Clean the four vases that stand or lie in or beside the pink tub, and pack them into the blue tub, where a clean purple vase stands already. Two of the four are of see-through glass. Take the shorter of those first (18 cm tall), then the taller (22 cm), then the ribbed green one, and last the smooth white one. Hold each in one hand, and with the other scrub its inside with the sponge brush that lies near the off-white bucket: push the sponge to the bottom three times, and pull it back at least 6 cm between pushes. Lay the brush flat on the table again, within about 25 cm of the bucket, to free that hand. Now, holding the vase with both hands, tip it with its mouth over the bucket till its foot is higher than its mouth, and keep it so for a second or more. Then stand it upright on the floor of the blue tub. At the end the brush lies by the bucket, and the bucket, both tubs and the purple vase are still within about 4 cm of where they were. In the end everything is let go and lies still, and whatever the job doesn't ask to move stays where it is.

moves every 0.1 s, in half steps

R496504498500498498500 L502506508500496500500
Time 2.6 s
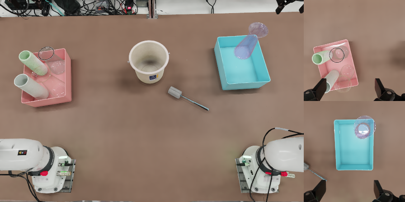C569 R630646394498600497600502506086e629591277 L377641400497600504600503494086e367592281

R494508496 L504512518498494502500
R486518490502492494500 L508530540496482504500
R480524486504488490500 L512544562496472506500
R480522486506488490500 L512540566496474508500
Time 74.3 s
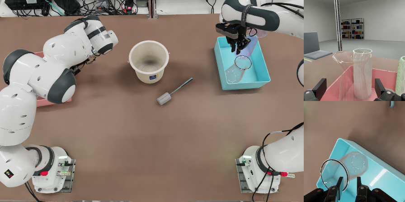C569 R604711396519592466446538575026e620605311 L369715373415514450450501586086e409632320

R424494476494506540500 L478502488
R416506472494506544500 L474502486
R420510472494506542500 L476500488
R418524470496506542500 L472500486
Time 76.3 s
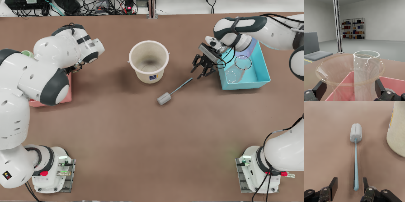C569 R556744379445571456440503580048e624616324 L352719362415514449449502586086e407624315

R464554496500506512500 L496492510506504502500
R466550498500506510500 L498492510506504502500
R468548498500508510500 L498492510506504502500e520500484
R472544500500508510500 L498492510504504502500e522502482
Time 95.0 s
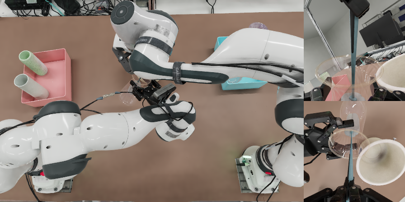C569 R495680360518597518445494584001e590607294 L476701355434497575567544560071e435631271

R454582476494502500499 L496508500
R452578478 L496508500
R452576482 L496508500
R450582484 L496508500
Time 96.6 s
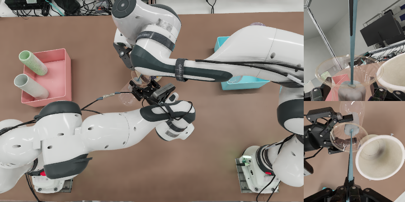C569 R497674362518596519446493584002e591606294 L475702356433497575566545561071e436631271

R456586472490498500498 L504502498
R446598470492500502498 L504502498
R452582476494500502498 L504502498
R452578478 L504502498
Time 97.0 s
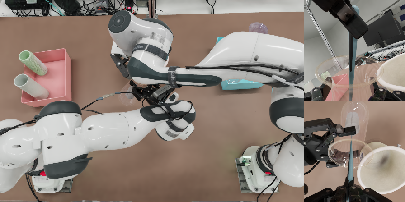C569 R492685358518597517446495584001e589608295 L475702356433497575566545561071e436631271

R454576482 L502502498
R450582482
R460566488
R470548492
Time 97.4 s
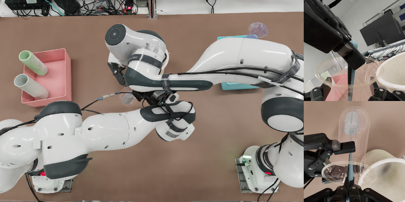C569 R487695355517597516445496584002e585612297 L476702355433498575566545560071e436631271

R476530496
R496486508 L502494502
R516448516 L502494502
R538406526 L502494502
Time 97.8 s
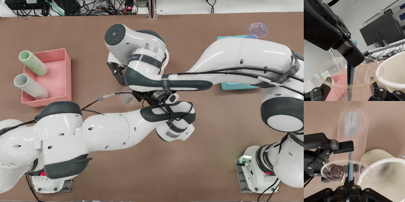C569 R487694356517597517446495584002e586611297 L476703355433498575566544560071e436631271

R558374530 L500494504
R572354530 L500496502
R574350522494498498498 L498496502
R570354518492498500498
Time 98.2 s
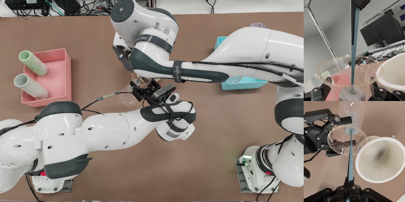C569 R496677362518596519446493584002e591607294 L476702355433498574566544561071e436631271

R566358520492498502498
R564360526492500502498
R562362526490500502498
R554374522490498504498
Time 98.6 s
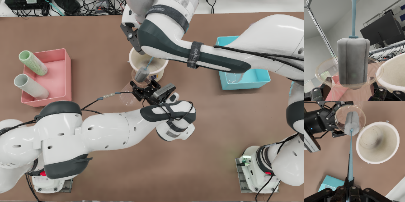C569 R508652367519596520447493585002e596603292 L476702355433497574566544561071e436631271

R548388518488496504498
R528430506488496504498
R512464496488496502498
R498490490488496502498
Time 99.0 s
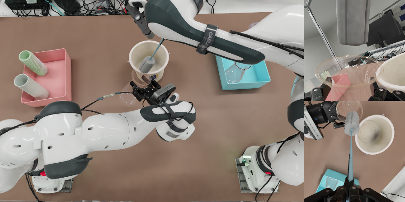C569 R514641370519596520448492585002e597603292 L476702355433498575566544561071e436631271

R494502488488496502498
R492504488488496502498
R492504488488496502499
R492504488488496502499
R492504488488496502499
R492504488488496502499
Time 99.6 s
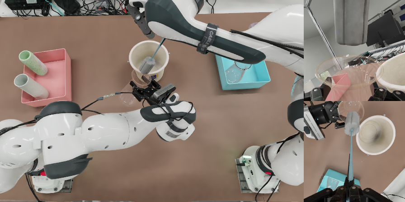C569 R514641369519597518447494585001e597603293 L476702355433497575566544561071e436631271

R492502494490496502499
R490502498494496500499
R490502500
R492502498
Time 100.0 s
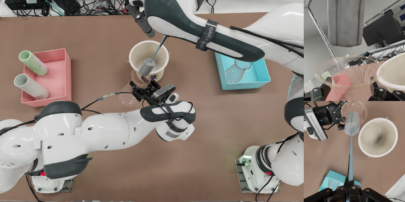C569 R513641368518597516446496584001e596603293 L476702355433497575566544561071e436631271

R494502498
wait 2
L502502502
R506498506
R514496512498500502499
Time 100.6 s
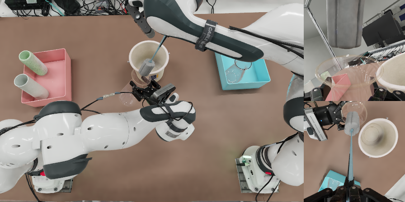C569 R513641368518597516446497584001e596604294 L476702355434498575566544560071e436631271

R534508528494498506499
R552522540490494510499
R552522538492494510499
R562536540490494510499
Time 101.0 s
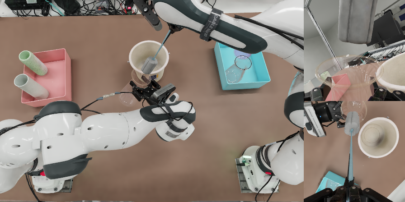C569 R518644375514598510444499583001e598603295 L476702355434498575566544560071e436631271

R566546534490494512499
R570554532488494512499
R558542520492496510499
R558548516492496510499
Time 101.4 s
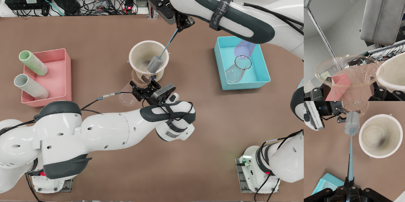C569 R525650381509600504441502581001e603602296 L476702355434498575566544560071e436631271

R556554514492494512499
R560566518490492512499
R552552512492496508499
R552558512492496510499
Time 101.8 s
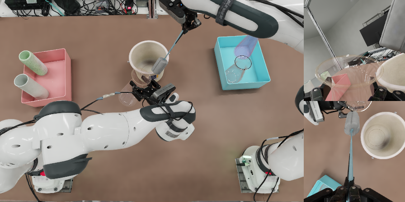C569 R531659386503600497438504579001e607600297 L476702355434498575566544560071e436631271

R546562510492496512499
R550574514490494514499
R544556508494496510499
R544562506492498510499
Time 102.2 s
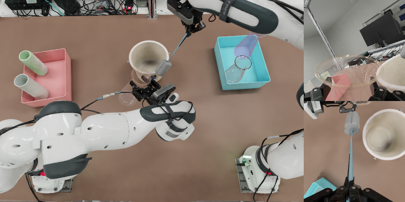C569 R537668389498600491436505576001e609600298 L476702355434498575566544560071e436631271

R538568504492496512499
R538580506490496514499
R532564504492496512499
R530572504490498512499
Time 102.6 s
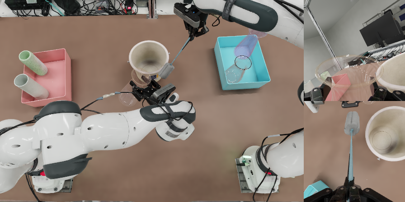C569 R541678391492599486433506574001e611601300 L476702355434498575566544560071e436631271

R524578504490496514499
R522592506488496514499
R518574506492496512499
R516578504490498512499
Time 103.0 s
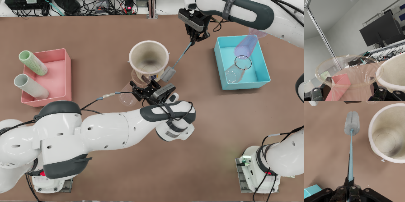C569 R544687392488597480431506572001e612602303 L476702355434498575566544560071e436631271

R512582502490496514499
R512592500488496516499
R512572498490498512499
R510578496490498512499
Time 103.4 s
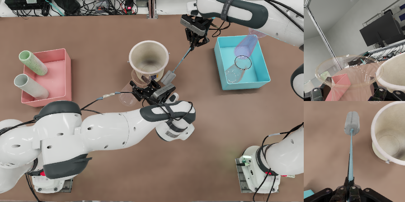C569 R545700393482595473429506570001e613605308 L476702355434498575566544560071e436631271

R506580494488498514499
R502590492486496518499
R504572492490498514499
R502578492490498514499
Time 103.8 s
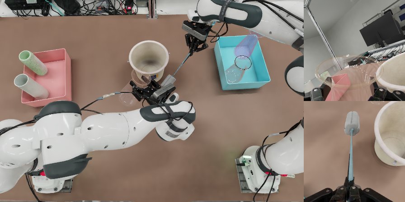C569 R546711393476591466427506568001e613609314 L476702355434498575566544560071e436631271

R496580488488498516499
R492588482486496518499
R494568484490498516499
R490572484488498516499
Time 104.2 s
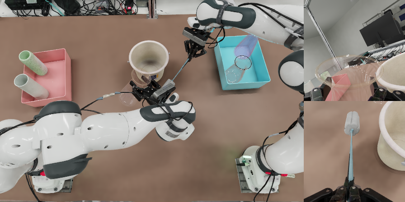C569 R545723391471587460424505565001e613614320 L476702355434498575566544560071e436631271

R486574482486498518499
R482582480484498522499
R478592480484498524499
R476596482484498524499
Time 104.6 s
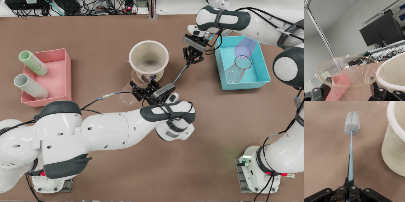C569 R544735388465581452422503563001e613621326 L476702355434498575566544560071e436631271

R474594482484498522499
R476564490488500516499
R476554494492500514499
R478544496494502512499
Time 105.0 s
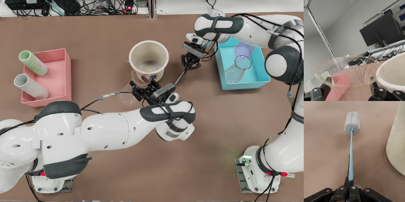C569 R542748386461575447421502561001e614630332 L476702355434498575566544560071e436631271

R480540494496502512499
R482538492496502510499
R484534492496502508499
R486524494496502508499
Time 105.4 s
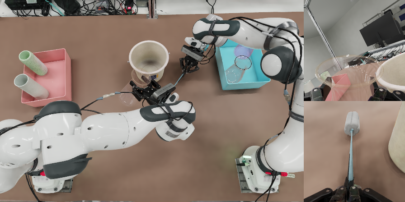C569 R541754384459573445420501561001e613634335 L476702355434498575566544560071e436631271

R488518498498504506499
R490514500500504506499
R490514500500504506499
R492514498500504506499
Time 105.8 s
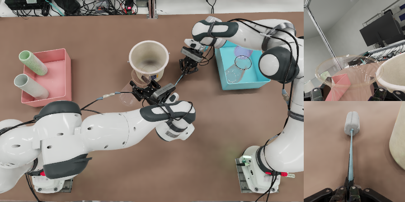C569 R540757385459572445420501561001e613636336 L476702355434498575566544560071e436631271

R492516498
R492514498
R492508498
R492502498
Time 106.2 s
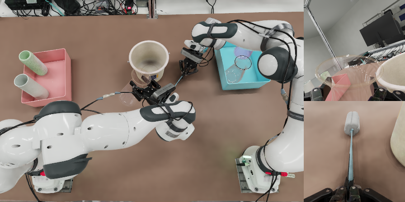C569 R540759385458572445420501561001e613638337 L476702355434498575566544560071e436631271

R492498498
R492498498
R492498498
R492498498
R492498498
R492498498
R494498496
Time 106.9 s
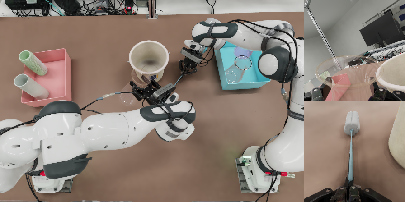C569 R539759385457572445421500561001e613638337 L476702355434498575566544560071e436631271

R498500494
R500500492
R502500492
R502500492
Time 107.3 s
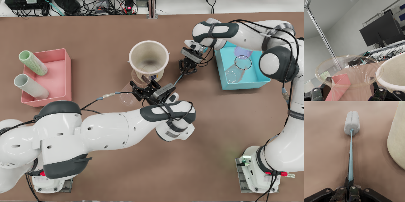C569 R539759385456571445421499562001e614639337 L476702355434498575566544560071e436631271

R502498492
R502498494
R504496496
R504496498
R504496498
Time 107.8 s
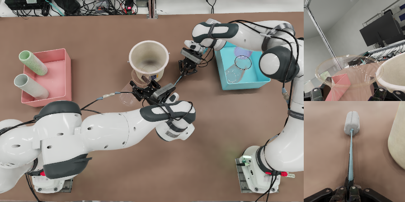C569 R539760385456571445422499562001e614638337 L476702355434498575566544560071e436631271

R504496498500500498540
R504494498500500498540
R506482502500500498540 L506502500498502502490
R510472506500500498538 L510502500496504502490
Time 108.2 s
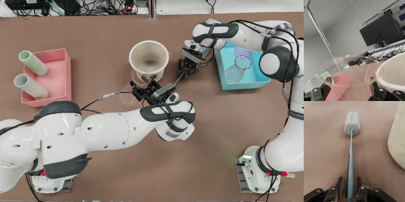C569 R539759385456571445422499562033e615638337 L476702355434498575566545560071e436631271

R514442512500500498526 L520504502492508504490
R518416518500500496513 L526506502488512506490
R518410516 L526504502488512506490
R512398510498500492500 L528504502488512506490
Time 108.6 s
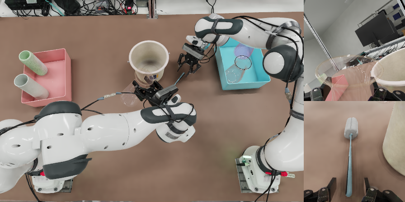C569 R540751388455571446422497562052e616635336 L480703355438499578568549555071e436631271

R502394504496502490500 L528502502486514506490
R496392500496502488500 L532502502484516506490
R496414496496502490500 L524500502486514504490
R494416494496502488500 L524498500486514504490
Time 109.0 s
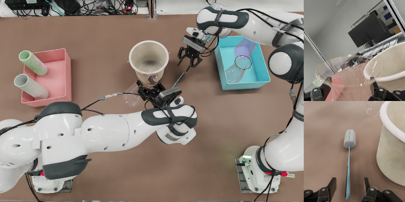C569 R539739389456572446422499563052e616629333 L484705356442501582569554548071e436631271

R490414492496502488500 L526496500484516506490
R484406490496504488500 L530494500482518506490
R488420492498502488500 L520492500484514504490
R484416490498502488500 L518492500482514504490
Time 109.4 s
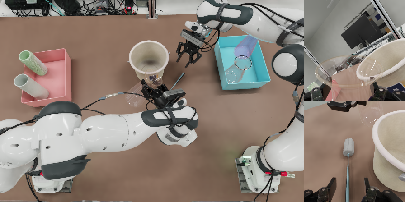C569 R535727388457572446423502564052e616625329 L490706356449505586570560539071e435630271

R480414486496502488500 L520494500482516506490
R474406484496504488500 L524496500480518506490
R478422488496504490500 L514494498484514506490
R474420486496504490500 L512494496484514504490
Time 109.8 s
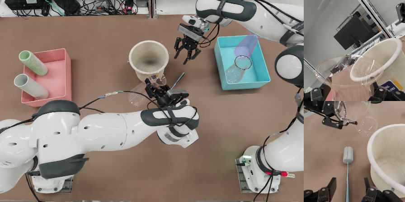C569 R532716387458573446424504565052e615621326 L495706357454510588570564530071e434629271

R470416484496504490500 L510494496486514506490
R464408480496506490500 L512496496484516506490
R472424484496504492500 L504494496486512504490
R468422480496504492500 L500494494488512502490
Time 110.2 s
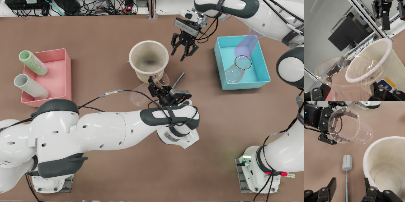C569 R527707385458573446425506566052e614619324 L498707357458513590570567523071e434629271

R464422476494506492500 L496492494490510502490
R456416474494506492500 L496492494490510502490
R466430478494506492500 L492492494492508502490
R460432474494506494500 L490492494492506502490
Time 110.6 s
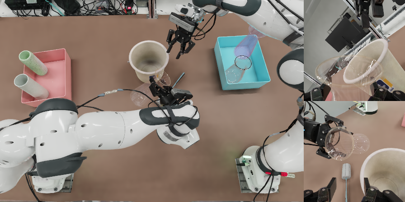C569 R520696382457572445427508567052e612617322 L500707357460515591570569519071e433628272

R452434468492508494500 L486492494494506500490
R444432462490508494500 L486492494494506500490
R456444468492506494500 L486492494496504500490
R456474458494504494500 L484492494496504500490
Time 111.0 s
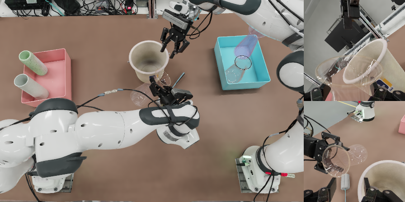C569 R513689378456570444429510569052e610616320 L501707357461515591570569519071e433628272

R456504450494504494500 L484490494496504500490
R452524444494504494500 L484490494496504500490
R454540442496506494500 L484490494496504500490
R460544446498506494500 L484490494496504500490
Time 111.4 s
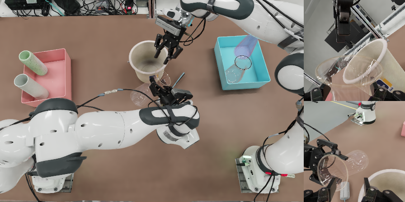C569 R504693370455568442429512569052e608615319 L501707357461515591570569519071e433627272

R472540454500504494500 L484490494496504500490
R480530464500504494500 L484492494496504500490
R486522472 L486496494
R492510480 L488502496
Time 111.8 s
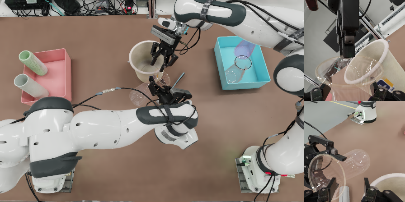C569 R501699366456568442429513569052e606615319 L500705357462516591570569517071e431625272

R494506482 L490506498
R494504484 L492508498
R494504484 L494510500
R492506484 L496508500
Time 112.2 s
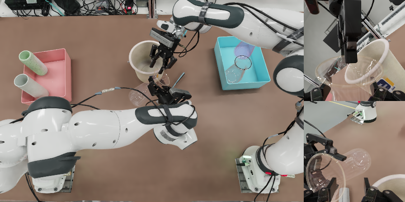C569 R500701364456568442429513570052e606615318 L499705356462517591570569516071e431624272

R492506484 L496508500
R492506482 L496508500
R494502486 L496508500
R498498490 L496508500
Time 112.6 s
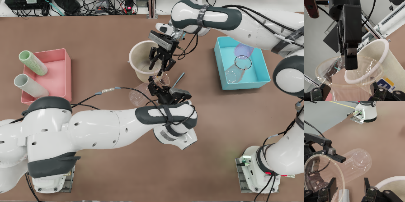C569 R498703362456568442430514570052e606615318 L499705356462517591570569516071e431624272

R500494494 L496508500
R500492496 L496506500
R500492496 L498504500
R502492496
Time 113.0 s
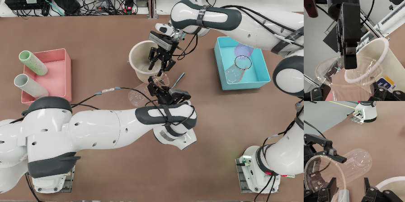C569 R498703362456568442430514570052e605615318 L499706356462517591570570516071e431624272

R502494496
R502494496
R502494496
R502494496
R502494496
R504494496
R504496498
R504500500
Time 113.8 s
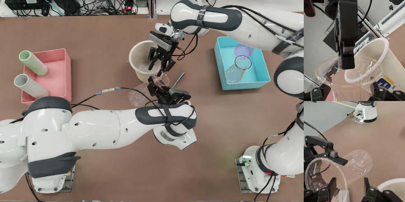C569 R498702361456569443430513570052e605614317 L499706356462517591570570516071e431624272

R504502502
R504502502
R502502502
R502502502
R502502502
R502502502
R502502502
hold
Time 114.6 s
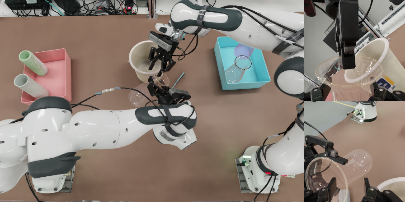C569 R498702361456569443430513570052e605614317 L499706356462517591570569516071e431624272

hold
hold
hold
R500500500500500500460
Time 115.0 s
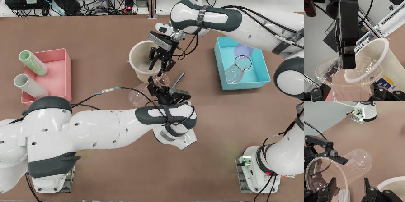C569 R498702361456570443430514570052e605614316 L499706356462517591570569516071e431624272

R500500500500500500460
R500500500500500500460
R500500500500500500463
R500500500500500500478
